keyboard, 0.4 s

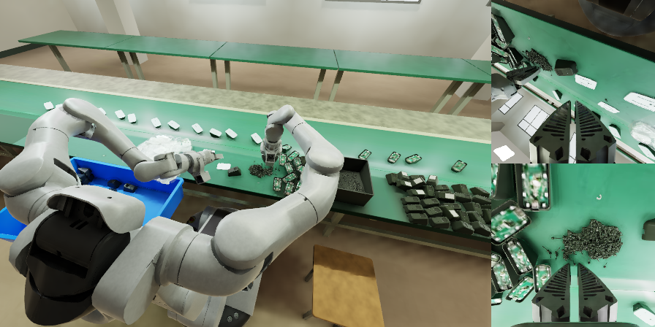R 131 733 735, 5 94 34, -99 0 14, 17. L -124 658 695, 42 55 73, -86 50 12, 9. Camera 751, 0 71 70, 100 -1 0

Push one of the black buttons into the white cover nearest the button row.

R> r2 x8 L> x1
